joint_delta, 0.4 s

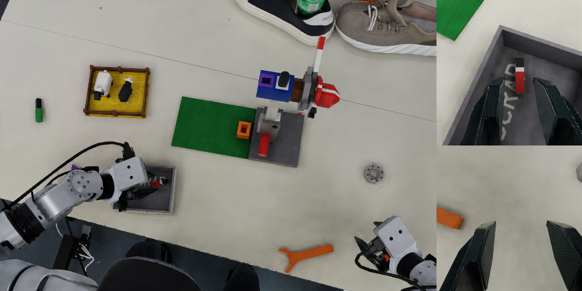R joints -3 -60 -16 28 14 3 78, 253 -314 46, 47 53 -70, 77 -63 4, 45. L joints -5 70 -20 -27 -42 31 -28, 235 126 30, 39 -61 -69, -84 -54 0, 26. Camera 79 -60 947, 28 8 -96, 27 -96 0

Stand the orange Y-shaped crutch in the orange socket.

R509421585430508420519499 L534567621447386492498500
